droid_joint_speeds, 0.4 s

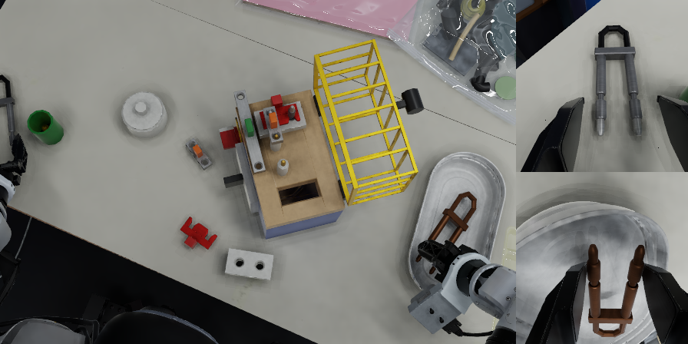R joints -51 -63 25 42 -76 -76 16, 301 -248 28, 27 36 -89, 24 87 42, 40. L joints 19 45 21 -6 -58 17 21, 223 419 28, 75 47 -47, 53 -85 1, 55. Camera 101 -53 940, 24 9 -97, 37 -93 0

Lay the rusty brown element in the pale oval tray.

[-0.04, -0.08, 0.25, -0.03, 0.17, 0.11, -0.04, 1.00, 0.00, 0.00, 0.00, 0.00, 0.00, 0.00, 0.00, 0.31]
